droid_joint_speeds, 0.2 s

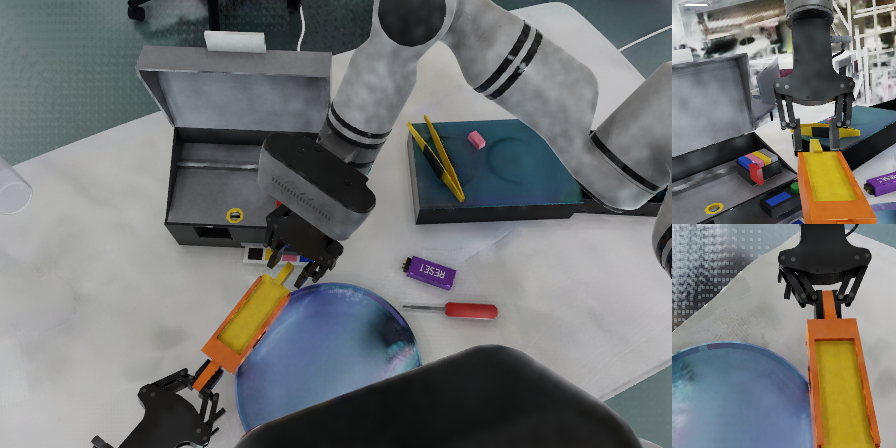R joints 65 97 -102 -70 83 98 -77, 309 -8 176, -19 45 -87, 81 57 11, 34. L joints 4 -63 163 108 139 -38 -162, 226 114 153, 59 -76 -27, -81 -58 -12, 10. Camera 101 10 725, 40 -14 -91, -34 -94 0

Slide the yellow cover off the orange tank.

[-0.03, 0.07, -0.05, 0.01, -0.05, -0.07, -0.01, 0.45, 0.00, 0.00, 0.00, 0.00, 0.00, 0.00, 0.00, 1.00]
